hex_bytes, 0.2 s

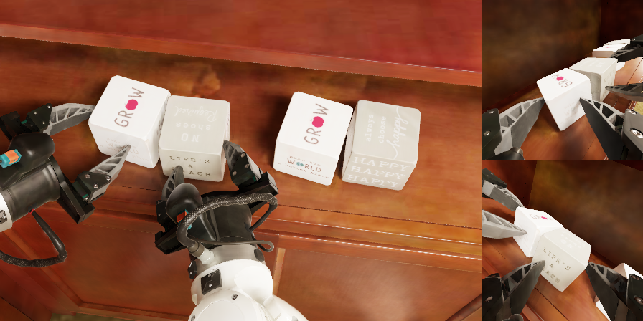R -45 639 333, -21 30 93, 84 -43 33, 69. L -161 631 367, 66 32 68, 64 22 -73, 65. Camera 681, 0 88 47, 100 0 0

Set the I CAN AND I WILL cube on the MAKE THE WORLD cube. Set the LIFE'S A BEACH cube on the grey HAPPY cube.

8147FB8167AE7D380D3197FC81980382F8497F73F6
